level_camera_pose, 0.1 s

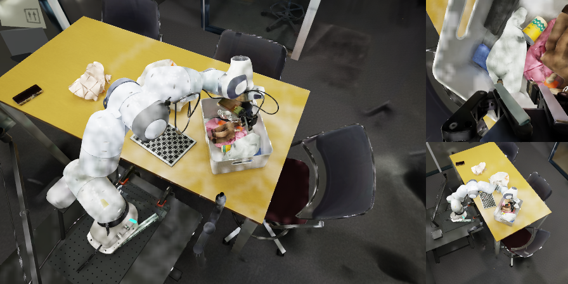R 177 955 698, 18 95 -25, -56 31 76, 40. Camera 1123, 1 84 54, 100 -2 0
R544739424518595475444531576040

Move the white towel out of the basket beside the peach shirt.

R544755426517595475446531579042
